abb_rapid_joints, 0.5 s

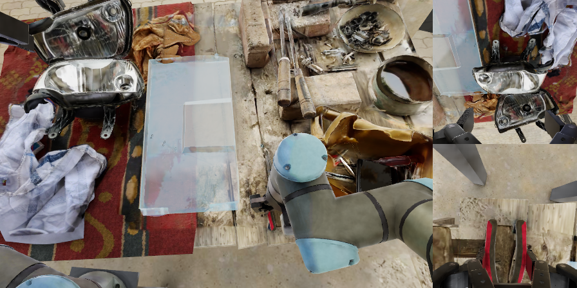R joints 107 -98 147 -139 -91 8, 243 -94 24, -1 -1 -100, -17 99 -1, 52. L joints 73 -126 112 -103 -81 -15, 377 373 415, 46 3 -89, -2 100 2, 88. Camera 60 -1 754, 43 8 -90, 7 -100 -6
T_ROB_R: MoveAbsJ [106.9,-98.3,147.0,-138.9,-90.8,7.8], vmax, fine, tool0;
T_ROB_R: g_MoveTo 52.2;
T_ROB_L: MoveAbsJ [73.3,-125.5,111.5,-102.8,-81.2,-15.1], vmax, fine, tool0;
T_ROB_L: g_MoveTo 87.6;

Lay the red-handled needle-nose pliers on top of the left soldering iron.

T_ROB_R: MoveAbsJ [98.4,-103.9,130.2,-116.5,-87.3,-23.0], vmax, fine, tool0;
T_ROB_R: g_MoveTo 11.7;
